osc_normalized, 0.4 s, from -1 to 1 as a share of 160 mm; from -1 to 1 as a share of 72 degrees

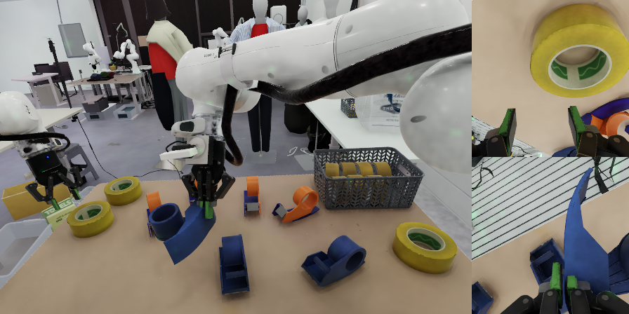R 373 47 198, -55 8 -83, 34 93 -13, 4. L 539 502 122, -25 -33 -91, 86 -50 -5, 52. Camera -93 -56 569, 89 5 -45, 2 -100 -7

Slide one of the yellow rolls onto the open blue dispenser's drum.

[-0.002, 0.001, 0.001, 0.000, 0.000, 0.000, 1.00, 0.028, 0.103, -0.105, 0.006, -0.036, -0.014, -0.27]
